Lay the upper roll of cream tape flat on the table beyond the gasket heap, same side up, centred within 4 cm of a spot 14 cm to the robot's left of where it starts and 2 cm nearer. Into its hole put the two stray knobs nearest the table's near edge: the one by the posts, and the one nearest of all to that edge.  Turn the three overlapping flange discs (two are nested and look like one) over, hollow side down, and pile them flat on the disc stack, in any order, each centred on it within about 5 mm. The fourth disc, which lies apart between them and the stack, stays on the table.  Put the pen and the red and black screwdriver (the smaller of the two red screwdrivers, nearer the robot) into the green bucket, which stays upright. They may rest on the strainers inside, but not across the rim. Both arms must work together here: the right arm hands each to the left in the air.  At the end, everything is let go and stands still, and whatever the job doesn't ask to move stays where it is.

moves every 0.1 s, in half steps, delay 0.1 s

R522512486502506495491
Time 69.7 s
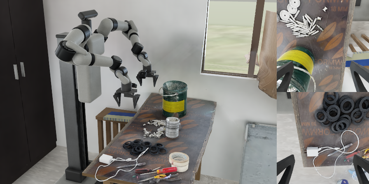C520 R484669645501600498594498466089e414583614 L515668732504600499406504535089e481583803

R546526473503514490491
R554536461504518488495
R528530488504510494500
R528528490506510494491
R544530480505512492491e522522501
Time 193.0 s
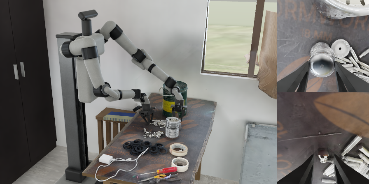C520 R519731722519598493561494579029e448650664 L564719705495598480402500521040e500623754

L499504498
hold
hold
hold
hold
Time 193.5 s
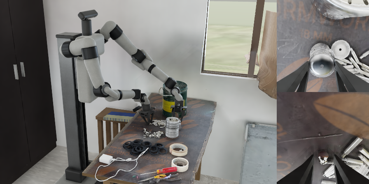C520 R519732722519598493561494579029e449650664 L564720705495598480402499521040e500623753

hold
L502502499
L502504499
R500500500500500500494 L501508497
R500500500500500500494 L499510498
R500500500500500500494 L499508498
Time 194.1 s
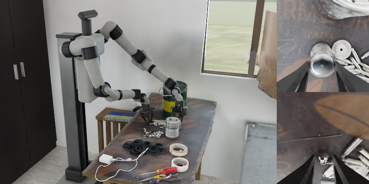C520 R518732722519598493560494579025e449650664 L564721705495598480402500521040e500623753

L499504498
R500500500500500500477 L501502497499500498517
R500500500499500498478 L499500498499500498517
R500500500500500500487 L500502500500500500511
R498500501502500499487 L500500500
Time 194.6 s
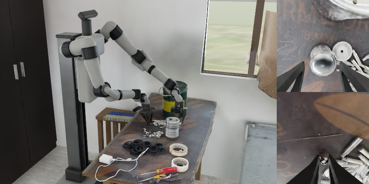C520 R519732722520598493560494580014e448650664 L564722705496598479402501521054e500624752

R498500501502500499487 L499502504
hold
R497472499 L499488498
R497452497 L498480501
R498452494 L502478506
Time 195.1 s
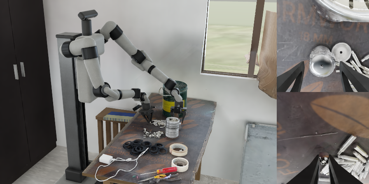C520 R519728724520598495560491580014e448650663 L563722704496598479402500521055e500624753

R501480485 L509472518
R498498488 L504472524
R495504493 L502474525
R496502495 L503480526
R496502495 L504484522
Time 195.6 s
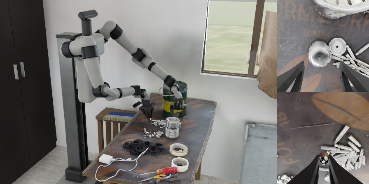C520 R519724723521598495560491580014e448649661 L563716707496598479402500521055e500621759

R498502494 L502486516
R498502494 L501488515
L500488513
L501488515
L501488515
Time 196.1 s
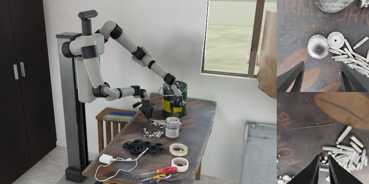C520 R519724722520598495560492580014e448649660 L563714709496598479402500521055e500620763

L502490512
L503494508
L501496504
hold
hold
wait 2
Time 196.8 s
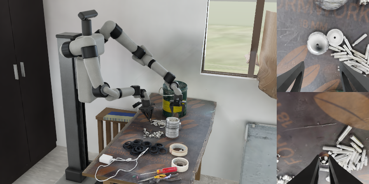C520 R519724722520598495560492580014e448649660 L563713711496598479402500521055e500619765

hold
hold
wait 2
R500472466501508496490 L489460506
R502446429504518492490 L479418514
R503454408501520491490 L486406520
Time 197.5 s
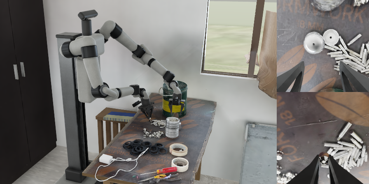C520 R518720720522597496562489578014e446648657 L560709711494598479402499522055e500616768

R500478406500518494490 L495418527
R492488420501514496490 L484438525
R494490424502514493490 L471444521500504500500
R498490422504514492490e473474448 L467442520
R497492420504514492490e473470448 L472438523501504497500
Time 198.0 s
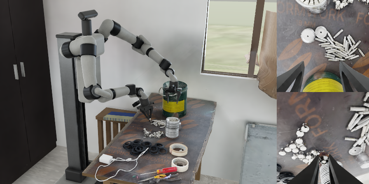C520 R517713700527596494572484568014e438644642 L554690715495598479403500523055e498604781

R498490418501514491490 L472440523
R498490422501514491490 L468442522502504499500
R499492422502516493490 L470442522
R506494421504516492490 L484464514
R511494424504516492490 L498486507
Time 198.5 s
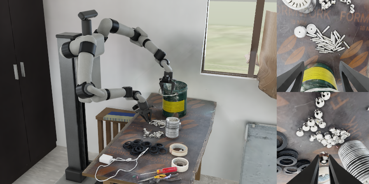C520 R517711681532594492578479558014e431638632 L546676719494598480403500526055e494593789

R511498424504516492490
R517500430504514492490 L499504503
R526502431504514492490 L499504503
R531504433504514492490 L499504503
R535510432504516492490
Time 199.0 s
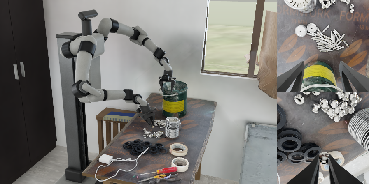C520 R523709663538592490584471547014e427635627 L546675719495598480403500526055e494591790

R539512437504514492490
R543512442502512495490e520498503
R546508450504512494490e526500508
R555502453503512490490
R558498449503512490490
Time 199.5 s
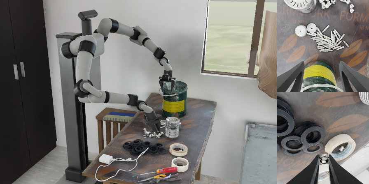C520 R531712646540591486588467534014e430635627 L546675719495598480403500526055e494591790

R558508454504512492490
R560514459505512492490
R562516465505510492490
R563524481502504495490
R564530494
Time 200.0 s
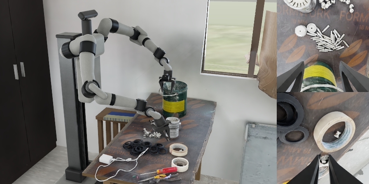C520 R544715633543589484589461523014e439637633 L546675719495598480403500526055e494591790

R560526508
R551518511
R539516507
R527518505
R520520508
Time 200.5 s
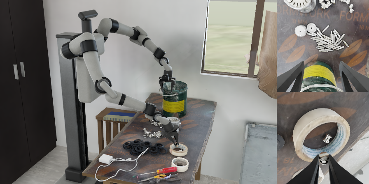C520 R555722631544588483589461523014e453636644 L546675719495598480403500526055e494591790

R516516509
R515510512
R514506510
R512508509
R508508510
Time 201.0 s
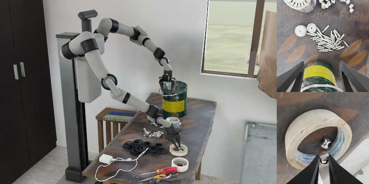C520 R557725631544588483589461523014e461634650 L546675719495598480403500526055e494591790

R506510517
R502514518
R495518517
R493518517504498501514
R501508515502498499512
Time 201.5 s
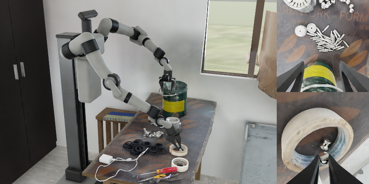C520 R558727630543588483589461523014e463635654 L546675719495598480403500526055e494591790

R503500509501498497510
R503500514
R500502506
R501500496
hold
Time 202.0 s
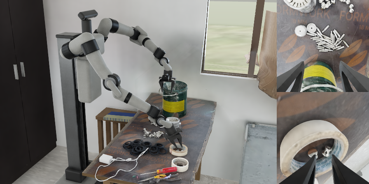C520 R559727633545588485588459523024e463635655 L546675719495598480403500526055e494591790

R498502505
R499502504
hold
R498500494
R498502507
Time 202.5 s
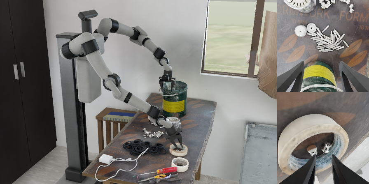C520 R559727632545588484588459523024e463635655 L546675719495598480403500526055e494591790

hold
R499500496
R499500496
hold
hold
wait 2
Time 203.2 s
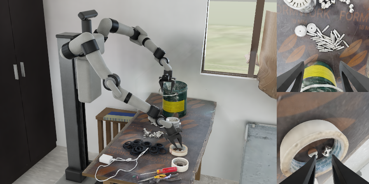C520 R559727634545588485588459524024e463635655 L546675719495598480403500526055e494591790

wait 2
R506478498
R501476496
R501456478
R479438471
R463422486e436458398
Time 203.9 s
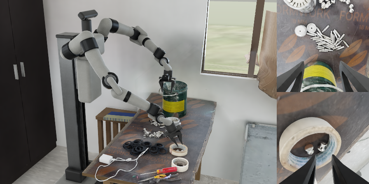C520 R559721635545588486588458524024e460631648 L546675719495598480403500526055e494591790

R445424488e431450402
R437428478
R431436485
R426444501
R454470502
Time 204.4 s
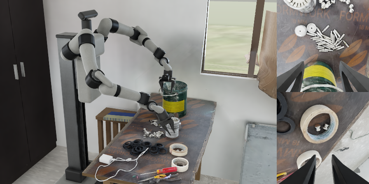C520 R546703635546588485587458524024e445621627 L546675719495598480403500526055e494591790

R483490493
R497500492
hold
R501498504
R501498504
R501498504
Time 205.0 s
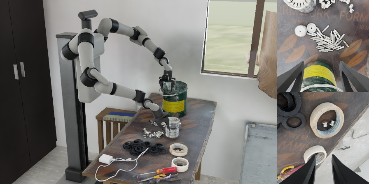C520 R541701633545588484588459524024e440618623 L546675719495598480403500526055e494591790

hold
hold
hold
hold
hold
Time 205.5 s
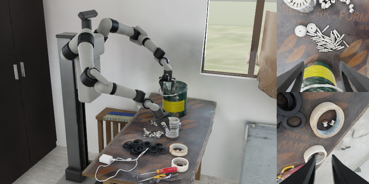C520 R541701633545588484588459524024e440618623 L546675719495598480403500526055e494591790

hold
hold
hold
hold
hold
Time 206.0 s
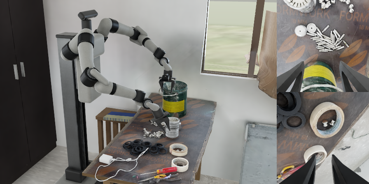C520 R541701633545588484588459524024e440618623 L546675719495598480403500526055e494591790

hold
hold
hold
hold
hold
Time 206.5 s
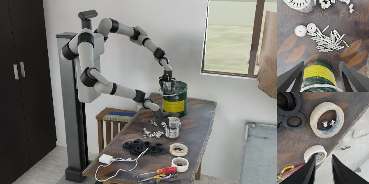C520 R541701633545588484588459524024e440618623 L546675719495598480403500526055e494591790

done
